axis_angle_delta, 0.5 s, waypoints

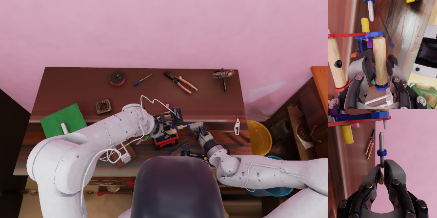R 455 -136 192, 85 45 -27, 28 5 96, 5. L 420 -16 192, 14 -49 -86, -98 -22 -3, 21. Camera 78 14 1111, 45 -2 -90, -1 -100 1

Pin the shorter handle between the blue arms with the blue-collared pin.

right position: 0.0 0.0 0.0; rotation: -0.30 0.70 -0.65 0.4; gripper: 0.0
left position: 0.1 0.1 0.0; rotation: 0.05 0.13 0.99 3.6; gripper: 0.0
